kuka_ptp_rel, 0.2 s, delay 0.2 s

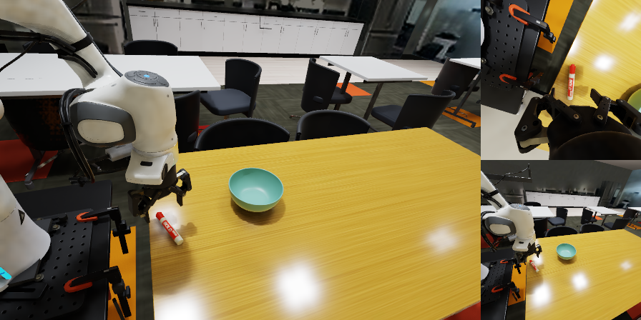R joints -20 -10 17 -166 7 157 57, 341 -28 72, 0 1 -100, 93 36 0, 87. Camera 331 -475 562, 34 74 -59, 93 -35 10

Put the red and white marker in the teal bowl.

PTP_REL {A1 -0.01, A2 -0.01, A3 0.05, A4 0.01, A5 0.04, A6 -0.03, A7 0.00}
